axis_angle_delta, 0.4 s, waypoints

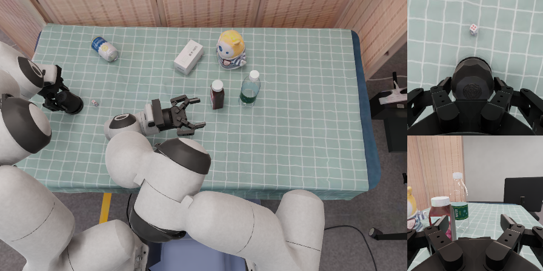R 443 -52 135, 15 -99 1, -99 -15 0, 85. L 564 472 67, 0 -18 -98, -100 2 0, 69. Camera 39 -48 1071, 32 -1 -95, -6 -100 -1

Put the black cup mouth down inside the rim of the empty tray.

right gripper: 8.5
left position: -0.1 -0.2 -0.5; rotation: 1.00 0.02 -0.02 6.4; gripper: 2.9
